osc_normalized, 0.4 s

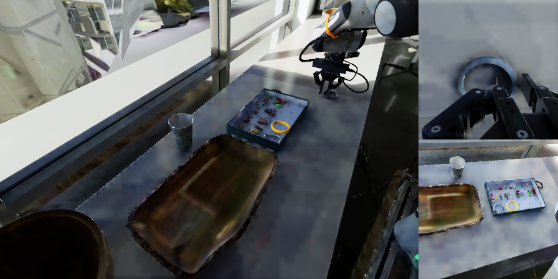R 488 -495 15, -2 1 -100, 100 5 -2, 26. Camera 203 568 574, 54 -53 -66, -72 -69 -4

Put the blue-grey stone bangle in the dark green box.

[0.001, 0.002, 0.000, 0.000, 0.000, 0.000, 0.42]
